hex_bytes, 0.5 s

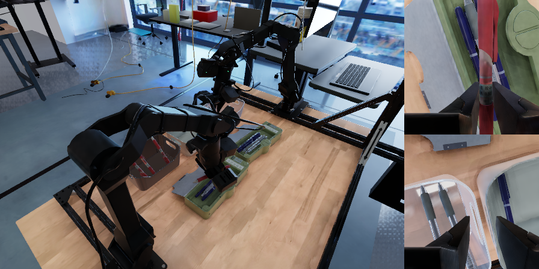R 58 511 777, -15 98 -10, -80 -18 -57, 21. L 26 533 449, 7 98 19, 54 13 -83, 10. Camera 629, 0 64 77, 100 0 0

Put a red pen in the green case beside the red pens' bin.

72073587E8C57C24A8BC28528B883975688748CFFF
